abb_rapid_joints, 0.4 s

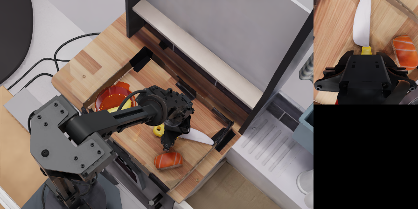R joints -1 5 45 3 39 52, 231 -6 18, 1 1 -100, -83 -56 -1, 39. Camera 32 -173 869, 24 25 -94, 72 -69 0
MoveAbsJ [-1.0,5.3,45.3,2.5,39.5,51.9], vmax, fine, tool0;
g_MoveTo 39.1;

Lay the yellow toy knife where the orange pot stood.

MoveAbsJ [-1.0,5.7,45.5,2.5,39.2,51.9], vmax, fine, tool0;
g_MoveTo 30.0;
